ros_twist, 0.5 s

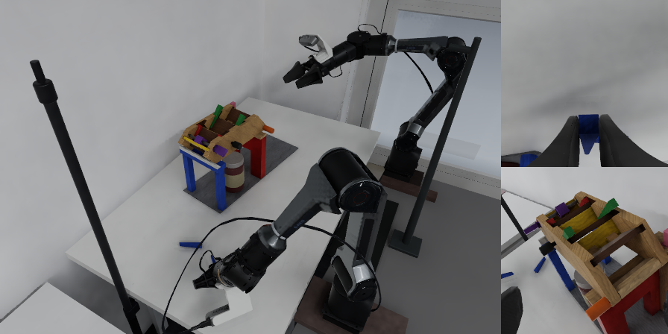R 337 -116 319, 57 75 -34, 70 -66 -28, 88. L 284 387 45, 50 -34 -80, 57 82 0, 11. Camera -27 787 775, 38 -68 -63, -87 -49 0

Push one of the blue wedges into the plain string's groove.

right_twist: {linear: {x: 0.054, y: 0.045, z: -0.006}, angular: {x: -0.18, y: -0.08, z: 0.07}}
right_gripper: {position: 0.088}
left_twist: {linear: {x: 0.036, y: 0.004, z: 0.023}, angular: {x: 0.16, y: -0.11, z: -0.18}}
left_gripper: {position: 0.000}
